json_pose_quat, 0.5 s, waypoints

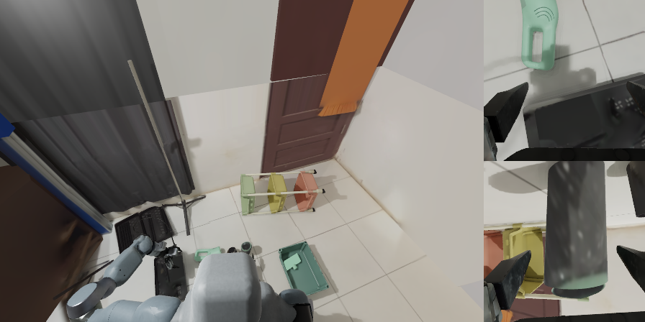R 418 -95 101, 92 -16 -36, 17 99 -1, 88. L 366 334 202, 0 -51 -86, -100 0 0, 97. Camera -81 -24 1550, 70 -5 -72, -6 -100 1
{"right": {"position": [0.418, -0.095, 0.101], "rotation": [0.562, 0.065, 0.823, -0.052], "gripper": 0.088}, "left": {"position": [0.366, 0.334, 0.202], "rotation": [0.187, 0.680, -0.683, 0.188], "gripper": 0.097}}

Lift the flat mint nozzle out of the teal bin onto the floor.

{"right": {"position": [0.335, -0.280, 0.111], "rotation": [0.424, -0.073, 0.903, 0.001], "gripper": 0.090}}
